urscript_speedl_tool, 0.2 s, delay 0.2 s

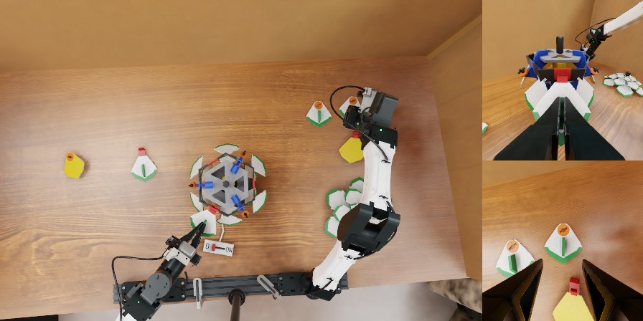R 388 1040 282, 10 87 49, 98 0 -19, 56. L -101 929 -69, 57 13 81, 82 -2 -58, 5. Camera 1115, 1 99 12, 100 -1 0

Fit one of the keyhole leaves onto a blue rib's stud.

speedl(in_tool([0.000, 0.000, 0.000, 0.00, 0.00, 0.00]), a=5) # right
rq_move(107) # right
speedl(in_tool([0.002, -0.002, 0.000, 0.01, -0.01, -0.01]), a=5) # left
rq_move(186) # left
